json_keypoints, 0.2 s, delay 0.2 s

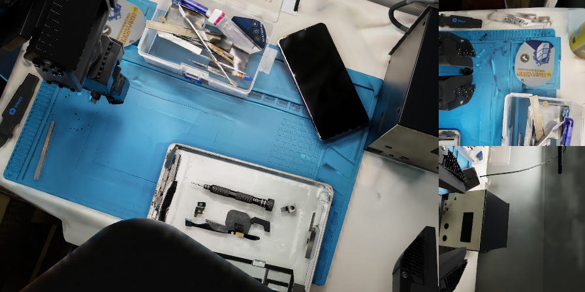R 268 -226 211, 95 14 -27, 15 -99 2, 82. L 318 247 52, -1 9 -100, 0 -100 -9, 13. Camera 154 16 838, 17 6 -98, 31 -95 0
{"right": {"points": [153.7, -242.9, 243.8, 260.0, -175.1, 210.3, 275.7, -276.2, 212.2]}, "left": {"points": [319.1, 235.8, 171.1, 318.2, 230.5, 50.1, 318.3, 263.5, 53.2]}}

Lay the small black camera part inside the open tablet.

{"right": {"points": [153.7, -242.9, 243.8, 260.0, -175.1, 210.3, 275.7, -276.3, 212.2]}, "left": {"points": [309.3, 212.6, 177.1, 308.0, 206.8, 56.2, 309.6, 237.8, 58.7]}}
